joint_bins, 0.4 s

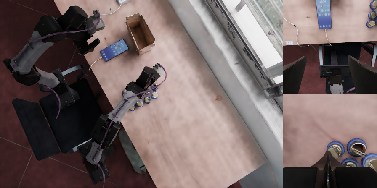R joints 30 128 95 -20 0 16, 465 49 43, 53 31 -79, 29 -94 -17, 0. L joints 10 85 110 -87 4 9, 273 273 316, 48 1 -88, 0 -100 -1, 87. Camera 309 -191 1289, 7 14 -99, 89 -46 0

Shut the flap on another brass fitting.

121 108 142 91 127 112 0 128 128 128 128 128 128 255
